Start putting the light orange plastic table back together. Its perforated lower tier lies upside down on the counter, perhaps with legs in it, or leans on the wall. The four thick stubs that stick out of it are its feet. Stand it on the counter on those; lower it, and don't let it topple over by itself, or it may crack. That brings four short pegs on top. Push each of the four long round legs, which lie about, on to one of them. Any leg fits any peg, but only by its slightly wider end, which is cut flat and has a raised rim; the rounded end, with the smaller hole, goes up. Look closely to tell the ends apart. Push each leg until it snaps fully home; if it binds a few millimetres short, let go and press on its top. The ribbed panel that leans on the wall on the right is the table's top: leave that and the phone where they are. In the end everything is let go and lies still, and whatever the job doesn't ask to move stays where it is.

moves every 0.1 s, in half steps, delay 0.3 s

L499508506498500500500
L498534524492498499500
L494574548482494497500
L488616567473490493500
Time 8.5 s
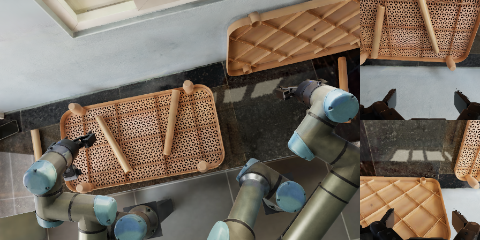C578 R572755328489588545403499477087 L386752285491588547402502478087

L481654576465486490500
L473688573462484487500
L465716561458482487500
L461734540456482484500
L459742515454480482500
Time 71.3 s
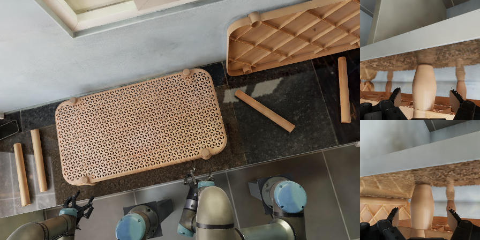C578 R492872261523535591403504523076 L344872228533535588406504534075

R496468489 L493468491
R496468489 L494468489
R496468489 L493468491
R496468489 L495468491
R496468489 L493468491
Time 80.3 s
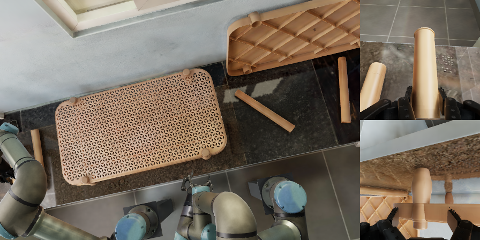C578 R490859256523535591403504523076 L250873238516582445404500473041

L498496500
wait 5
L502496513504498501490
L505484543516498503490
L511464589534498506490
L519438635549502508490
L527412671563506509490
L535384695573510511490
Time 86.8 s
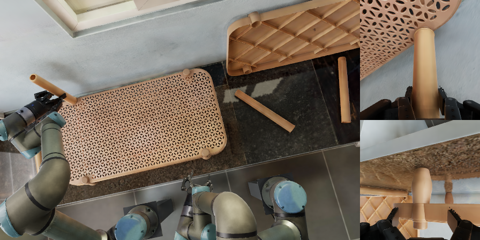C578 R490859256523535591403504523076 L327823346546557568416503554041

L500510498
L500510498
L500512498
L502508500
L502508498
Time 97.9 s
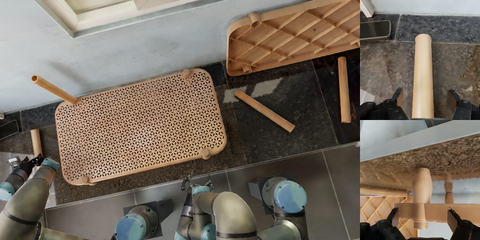C578 R490859256523535591403504523076 L269874275485582555597500526070

L495526519
L494526521
L495526519
L495524519
L497520516
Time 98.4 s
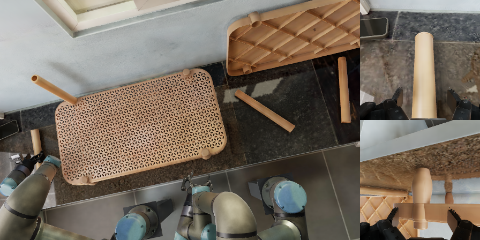C578 R490859256523535591403504523076 L267880279485582555597500526070

L497516516
L498508510500502500460
L497502506500502500460
L500500502500502500460
L498500502502500500460
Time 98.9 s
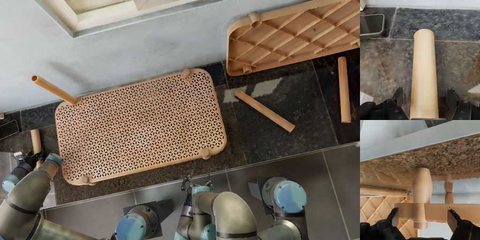C578 R490859256523535591403504523076 L267885282485582555597500526069

L500500502500500500460
L500500500500500500460
L500500500500500500460
hold
hold
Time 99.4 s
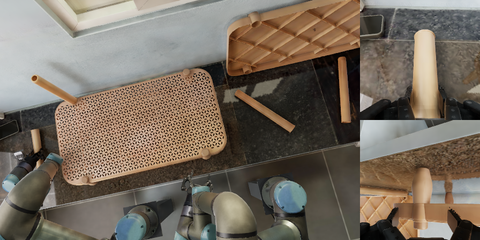C578 R490859256523535591403504523076 L266885283486582556597500525041

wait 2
L500488500
L500476500
L500464500
L498462502
L498472502
L498474502
L500470500
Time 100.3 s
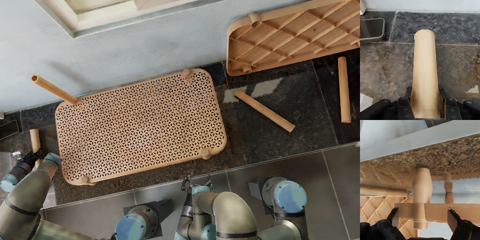C578 R490859256523535591403504523076 L267881283486582556597500525041

L500462500
L500462500
L498474502
L498484502
L498494502
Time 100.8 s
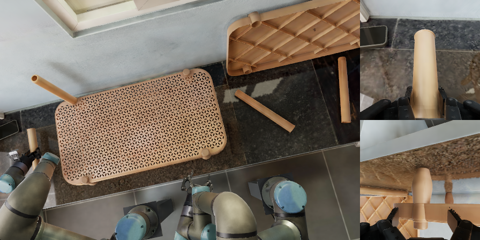C578 R490859256523535591403504523076 L267875283486582556597500525041

L498494502
L498494502
L498494502
L498494502
L498496502
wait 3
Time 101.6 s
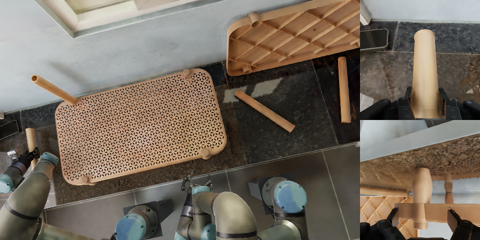C578 R490859256523535591403504523076 L267873283486582556597500525041

hold
L500496498500498498490
L502488490501492496490
L503478480502486490490
L507468469502478486490
L511456459503472480490
L514446452504466476490
L518440442505460472490
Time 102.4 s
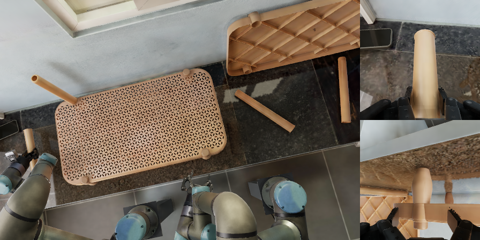C578 R490859256523535591403504523076 L267869280485582556595495532041

L525436435505454468490
L533430428506450466490
L537428425506448465490
L542426422506444463490
L548428419507440461490
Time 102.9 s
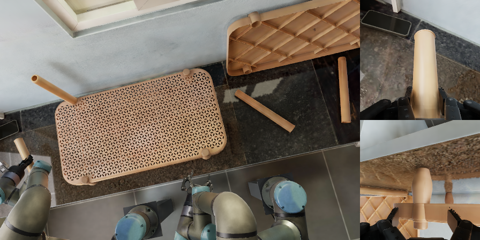C578 R490859256523535591403504523076 L271855267486583554576474560041

L557430416509438461490
L563434415509438461490
L567440418509438461490
L570444421507438461490
L574450423507440461490
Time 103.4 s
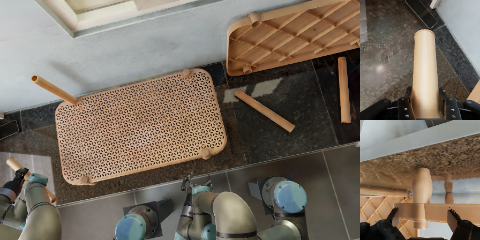C578 R490859256523535591403504523076 L281839250486584553535454582041

L575456428506442463490
L576462434508444465490
L573468440508446467490
L570474445507450469490
L565480452505454470490
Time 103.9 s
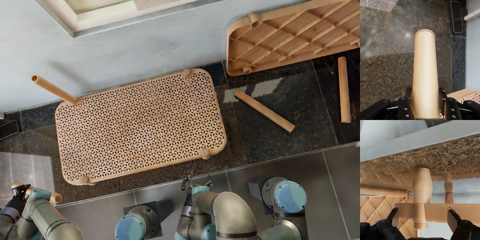C578 R490859256523535591403504523076 L298827233487585551478447582041

L560484460504460474490
L550488468504466478490
L541494475503472482490
L532498481502478486490
L520500487501488492490
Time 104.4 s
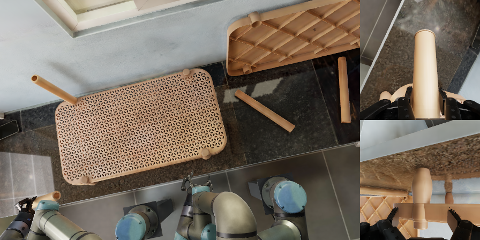C578 R490859256523535591403504523076 L313821221488585551438454564041

L511500494501494496490
L504502499
hold
hold
hold
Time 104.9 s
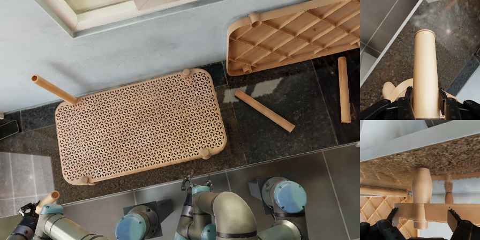C578 R490859256523535591403504523076 L318820218488586550428458555041

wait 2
L514502515505498493490
L552500554521494473490
L599494598537486448490
L633482624545480427490
L637468621543478418490
L619460598534482423490
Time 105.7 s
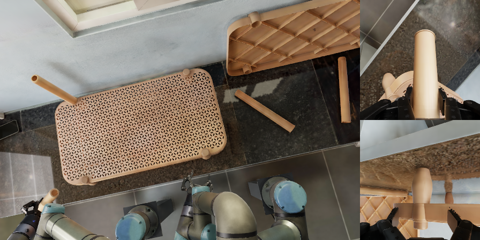C578 R490859256523535591403504523076 L326820227499580560419464547041

L579466560522488445490
L536482526508494475490
L509496506503498494490
hold
hold
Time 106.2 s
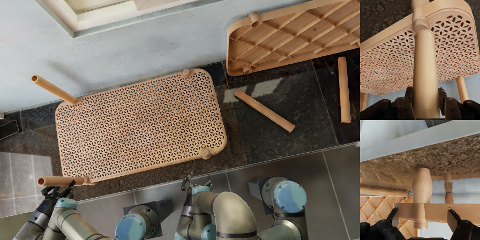C578 R490859256523535591403504523076 L349814246525558578405499531041

hold
hold
L502508498
L504518499502500502490
L504524499
L504522499
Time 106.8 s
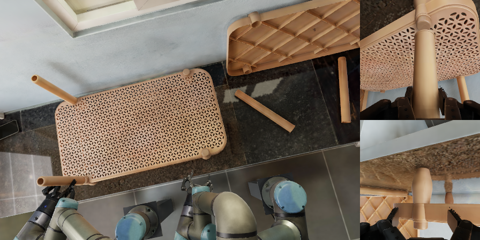C578 R490859256523535591403504523076 L350814246525557578405500530041

L502518498502500502490
L502516498
L502514500
L502512500
L500512500
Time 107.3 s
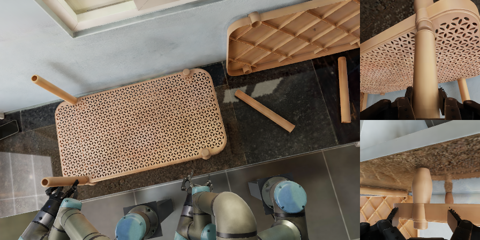C578 R490859256523535591403504523076 L350818246524557579405498530041

L500510500
L500510500
L500506500
L500508500
L500508500
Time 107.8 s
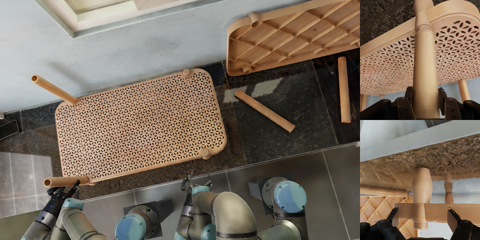C578 R490859256523535591403504523076 L351821246524557579405498530041

L500508500
L500508500
L500506500
L500506500
L500504500
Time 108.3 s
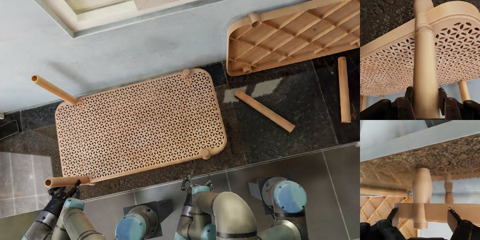C578 R490859256523535591403504523076 L351823246524556579405498530041

L500506500
L500506500
L500506500
hold
L500504500
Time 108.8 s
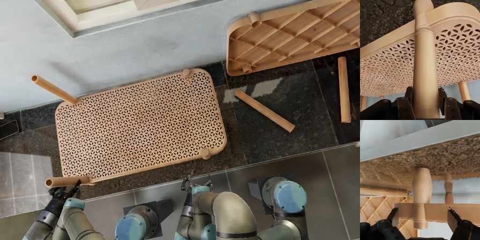C578 R490859256523535591403504523076 L351824246524557579405498530041

L500506500
L500506500
L500506500
L500506498
L500506500
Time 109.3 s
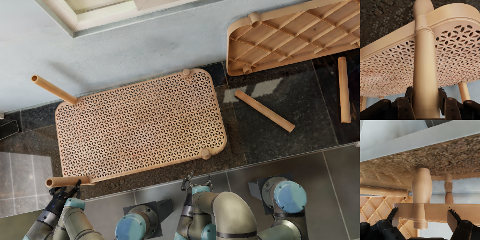C578 R490859256523535591403504523076 L351825246524556579405498530041

hold
hold
hold
hold
L500500500500500500529
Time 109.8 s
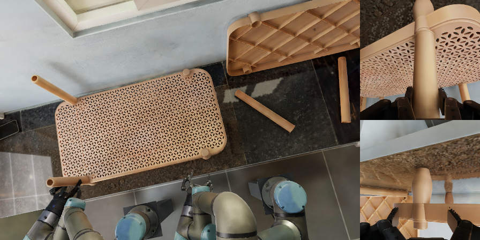C578 R490859256523535591403504523076 L351826246524556579405498530041

L500500500500500500529
L500500500500500500529
L500500500500500500521
L500500500500500500509
hold
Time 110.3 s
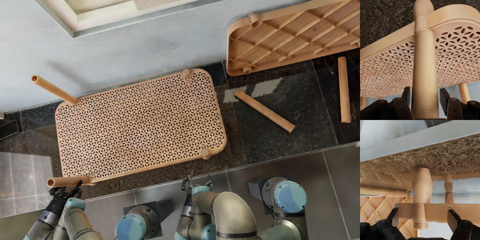C578 R490859256523535591403504523076 L351826246524556579405498530054

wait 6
L498494489
L495486481
L493484483
L493484483
L491484480
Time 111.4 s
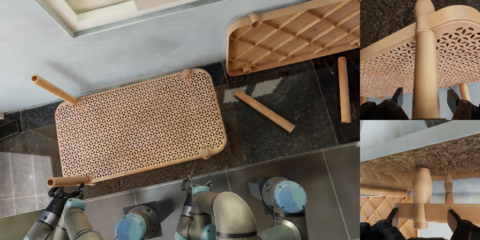C578 R490859256523535591403504523076 L351825245524556579405498530069

L490478474
L490478474
L490478474
L490480474
L490480474
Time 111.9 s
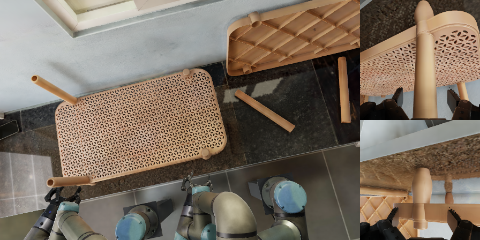C578 R490859256523535591403504523076 L349822240524556579405498530069

L492480476
L494486487
L497494495
hold
hold
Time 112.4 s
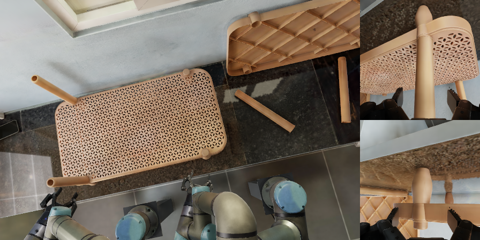C578 R490859256523535591403504523076 L348818234524556579405498530069

R503494507498502498500
R512476522495506493500
R529450546490512486500
R548428565483516479500
R564416576478520474500
R582410579474520473500
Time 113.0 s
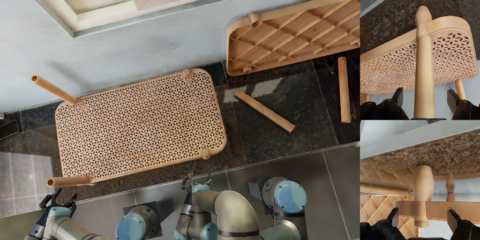C578 R491857258526536590403507525076 L347817234524556579405498530069

R595410575472520473500
R602416566470518475500
R601426552471518479500
R591440536474514483500
R573456523480510488500
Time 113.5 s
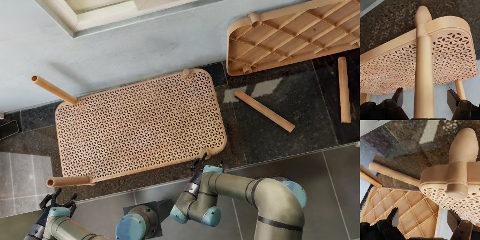C578 R511836276549545575413534536076 L347817234524556579405498530069

R549476512487506492500
R521490506494504497500
R506498501
hold
hold
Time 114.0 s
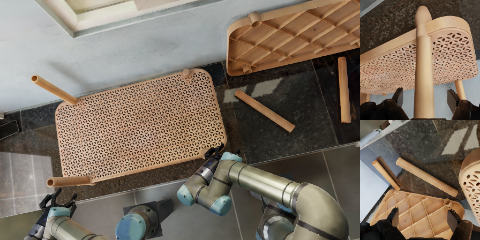C578 R525826282558550564420547536076 L347817234524556579405498530069

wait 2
R500500502
R501502504496500497500
R503506509491500494500
R504510513487500492500
R505514517484500489500
R508516522480502488500
R510518526474502485500
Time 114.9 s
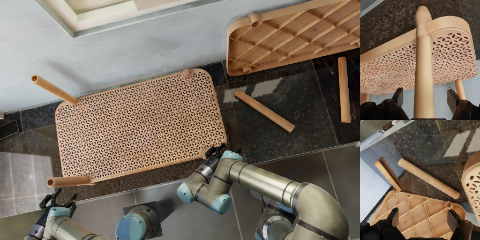C578 R526827283560551561421551534076 L347817234524556579405498530069

R511520528470502485500
R513524531468500484500
R516526535464500486500
R518528538462500485500
R521530540458498487500
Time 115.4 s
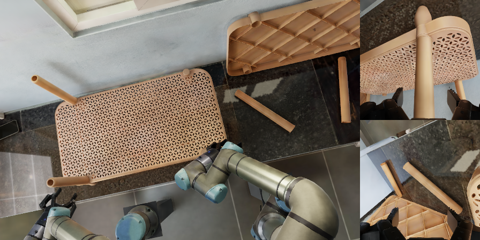C578 R528831289567556550428566523076 L347817234524556579405498530069

R523532543455498488500
R525534545453496490500
R526536547453496492500
R531538546452496494500
R534538549452496498500
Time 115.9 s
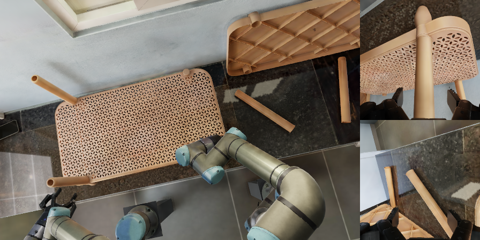C578 R533837297572562532435576500076 L347817234524556579405498530069

R537538547451494502500
R538540549451492504500
R541540548452492506500
R542542548454490510500
R545540544455490513500
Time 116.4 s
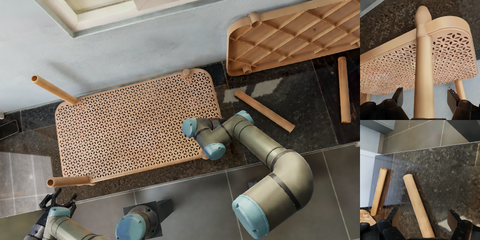C578 R541846309572569508437570465076 L347817234524556579405498530069

R547540545457490515500
R547540543459490515500
R548540541462490518500
R548538537466488519500
R547534534468488519500
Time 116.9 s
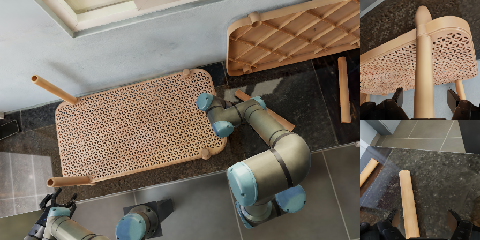C578 R552856320565575487435546439076 L347817234524556579405498530069

R545534532472488520500
R544532530475490518500
R542530526479492519500
R539526523481492517500
R533524518485492516500
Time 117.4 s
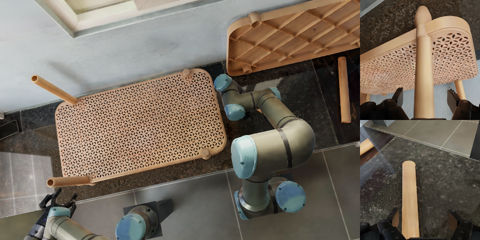C578 R562863328555579474437519425076 L347817234524556579405498530069

R528520515488492512500
R522516512490494510500
R517512509493496507500
R511508506495498505500
R506506501
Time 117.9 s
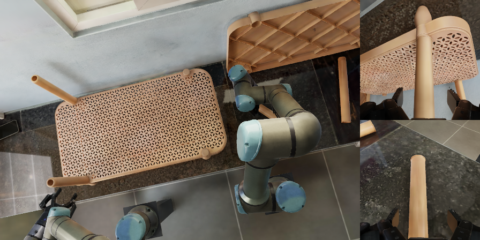C578 R569868332548581467440504420076 L347817234524556579405498530069

R502502500
hold
hold
hold
R505512495500500500494
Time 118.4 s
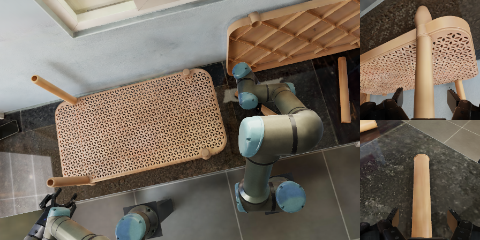C578 R571869333546582466441499419076 L347817234524556579405498530069

R512522492500500500494
R517528487500500500494
R518526487
R517526487
R514524490
R514524490
R514524488
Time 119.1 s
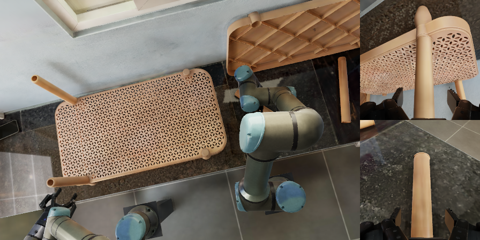C578 R574874331546582466441500419069 L347817234524556579405498530069

R517528487
R516528489
R516528489
R514526488
R512522488
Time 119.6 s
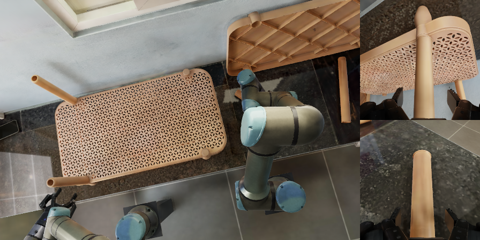C578 R577880328546582466441500419069 L347817234524556579405498530069

R512518492
R507510495500498498460
R503504496500498498460
R500500498500500500460
R500502498500500500460
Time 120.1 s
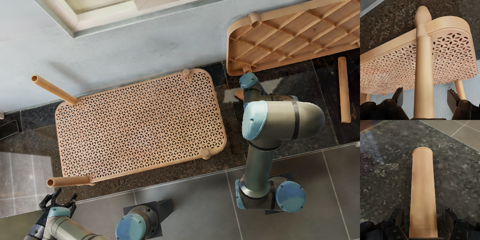C578 R580884326546582466441500419068 L347817234524556579405498530069

R500500500500500500460
R500500500500500500460
R498500500498500500460
hold
hold
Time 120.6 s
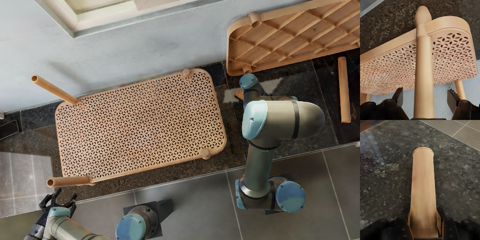C578 R580884326547582466441500419042 L347817234524556579405498530069

hold
hold
R500490498
R500478498
R500466500
R500464502
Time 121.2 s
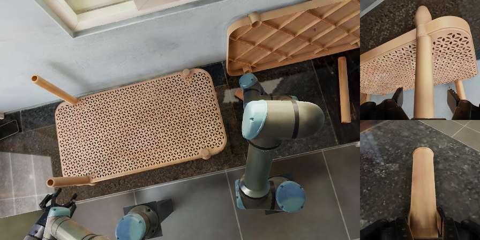C578 R580884326547581466441500419042 L347817234524556579405498530069

R500476502
R500476502
R500472502
R500464502
R500466502
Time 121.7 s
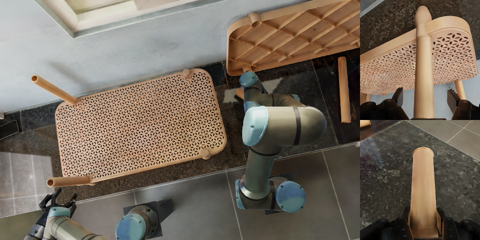C578 R580878326547581465441499419042 L347817234524556579405498530069

R502476502
R502488502
R500496502
hold
hold
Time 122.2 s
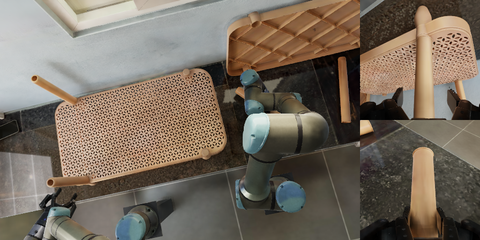C578 R580872326547581465441499419042 L347817234524556579405498530069

hold
R487496516510502504490
R448488556531508511490
R389468613559518524490
R329434659582522541490
R282388684594522557490
R350414618562512541490
R335382608559508547490
